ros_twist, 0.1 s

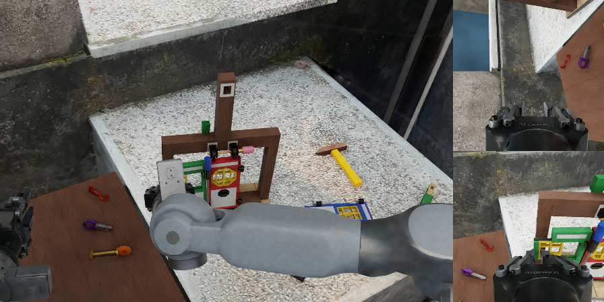R 665 32 127, 80 10 -59, 15 -99 4, 12. L 578 270 185, 94 0 -34, -34 0 -94, 36. Camera 2 3 869, 71 -10 -69, -7 -100 7

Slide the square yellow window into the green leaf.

right_twist: {linear: {x: 0.003, y: -0.011, z: 0.001}, angular: {x: 0.02, y: -0.01, z: -0.01}}
right_gripper: {position: 0.000}
left_twist: {linear: {x: 0.000, y: 0.000, z: 0.000}, angular: {x: 0.00, y: 0.00, z: 0.00}}
left_gripper: {position: 0.036}
